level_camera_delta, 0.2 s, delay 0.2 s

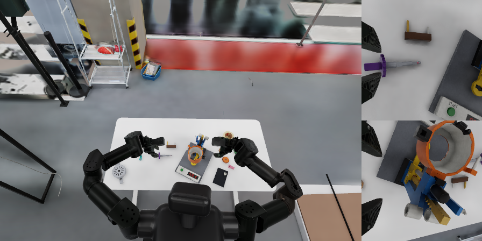R 249 1219 606, -37 87 32, 12 -30 95, 73. L -135 1311 616, 32 94 14, 5 13 -99, 36. Camera 1399, 2 83 56, 100 -2 0

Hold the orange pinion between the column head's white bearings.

R512518495503488475501 L469505490497491506501
